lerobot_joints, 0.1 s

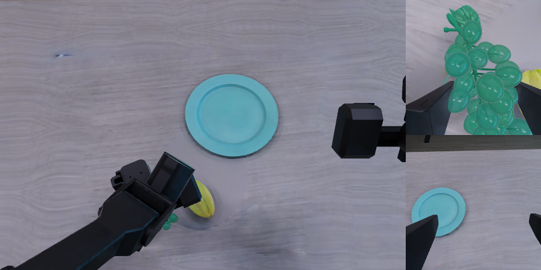R joints 1 71 74 -45 1 1, 355 -245 399, 75 0 -66, 0 -100 -1, 86. L joints -33 102 48 -19 -16 -53, 309 106 109, 40 8 -91, 37 -93 8, 52. Camera 142 5 797, 41 0 -91, -1 -100 0
{"right_j1.pos": 1.0, "right_j2.pos": 70.6, "right_j3.pos": 74.3, "right_j4.pos": -44.8, "right_j5.pos": 0.6, "right_j6.pos": 1.4, "right_grip.pos": 100, "left_j1.pos": -33.1, "left_j2.pos": 101.6, "left_j3.pos": 48.4, "left_j4.pos": -19.1, "left_j5.pos": -16.4, "left_j6.pos": -53.4, "left_grip.pos": 61}

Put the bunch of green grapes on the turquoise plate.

{"right_j1.pos": 1.0, "right_j2.pos": 70.6, "right_j3.pos": 74.3, "right_j4.pos": -44.8, "right_j5.pos": 0.6, "right_j6.pos": 1.4, "right_grip.pos": 100, "left_j1.pos": -32.8, "left_j2.pos": 107.3, "left_j3.pos": 57.0, "left_j4.pos": -21.0, "left_j5.pos": -14.9, "left_j6.pos": -48.8, "left_grip.pos": 56}
